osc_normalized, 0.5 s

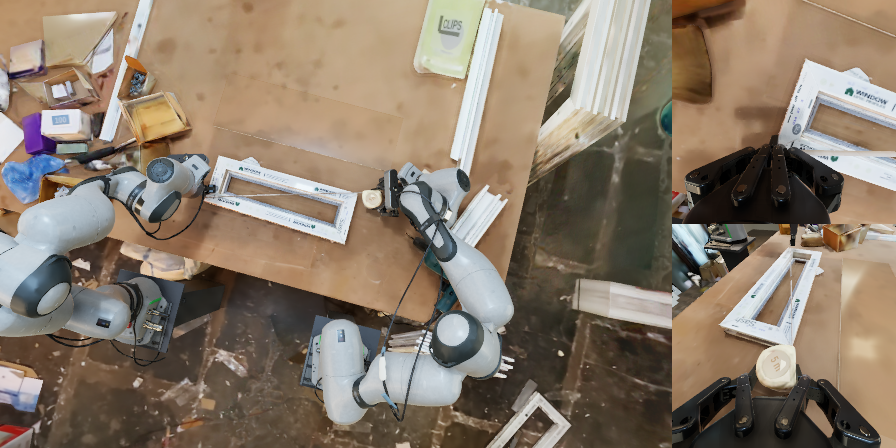R 506 -352 59, -16 61 -78, 97 25 -1, 62. L 395 223 58, 1 1 -100, 25 -97 0, 2. Camera 254 -266 1436, 10 2 -99, 22 -97 1

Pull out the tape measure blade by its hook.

[0.011, -0.007, -0.014, 0.002, 0.000, 0.019, 0.50, -0.014, 0.007, -0.009, -0.007, -0.003, 0.007, 1.00]
